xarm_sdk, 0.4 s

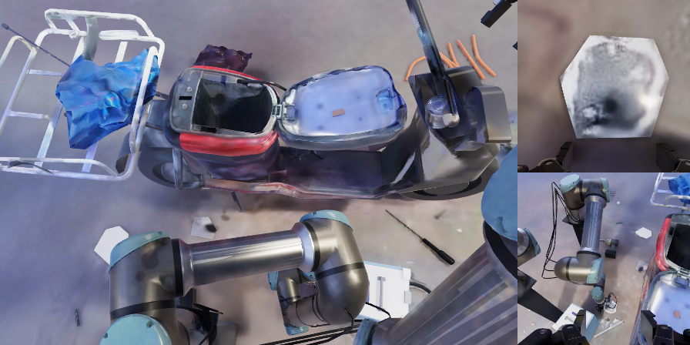R 538 -238 1036, -36 46 -81, 86 50 -10, 62. L 269 -26 1, 0 0 -100, 38 -93 0, 87. Camera 93 28 1397, 41 16 -90, 17 -98 -9
right.set_servo_cartesian([538.2, -237.6, 1036.4, -172.9, -35.1, 115.9])
right.set_gripper_position(599)
left.set_servo_cartesian([269.0, -26.1, 0.9, 179.9, -0.1, 22.2])
left.set_gripper_position(847)

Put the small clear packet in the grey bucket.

right.set_servo_cartesian([538.1, -237.4, 1036.6, -172.8, -35.1, 115.8])
right.set_gripper_position(601)
left.set_servo_cartesian([268.8, -25.8, 4.2, 179.9, -0.1, 22.3])
left.set_gripper_position(850)
